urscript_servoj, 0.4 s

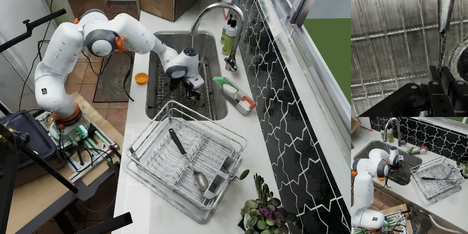R joints -26 39 -2 -104 3 145 24, 581 -302 87, 3 0 -100, 82 57 2, 9. Camera -94 -852 1127, 41 40 -82, 70 -72 0
servoj([-0.4527, 0.6733, -0.0295, -1.8120, 0.0565, 2.5286, 0.4267])
rq_move(229)

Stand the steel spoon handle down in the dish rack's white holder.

servoj([-0.4309, 0.3117, -0.0723, -2.0100, 0.0345, 2.3374, 0.5646])
rq_move(255)
